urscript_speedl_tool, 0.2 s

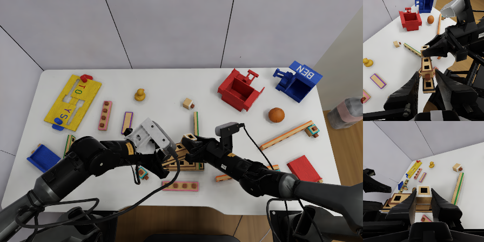R 1 663 225, -71 40 58, 68 62 40, 31. L -73 611 181, 53 80 28, 65 -17 -74, 39. Camera 854, -3 92 40, 100 4 0

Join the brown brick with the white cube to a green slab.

speedl(in_tool([0.000, 0.001, -0.002, 0.00, 0.00, 0.00]), a=5) # right
rq_move(255) # right
speedl(in_tool([0.000, 0.000, 0.000, 0.00, 0.00, 0.00]), a=5) # left
rq_move(155) # left
